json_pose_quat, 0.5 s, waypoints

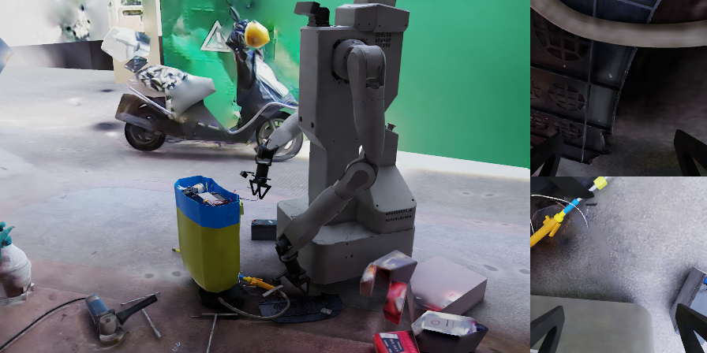R 290 -202 321, 26 18 -95, 2 -98 -19, 89. L 233 216 43, -31 17 -93, 2 -98 -19, 88. Camera 942 1776 1176, -31 -89 -34, -94 33 0
{"right": {"position": [0.290, -0.202, 0.321], "rotation": [0.093, -0.987, 0.005, -0.131], "gripper": 0.089}, "left": {"position": [0.233, 0.216, 0.043], "rotation": [0.093, -0.983, -0.025, 0.156], "gripper": 0.088}}

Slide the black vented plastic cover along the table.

{"left": {"position": [0.219, 0.257, 0.026], "rotation": [0.111, -0.978, 0.017, 0.174], "gripper": 0.089}}
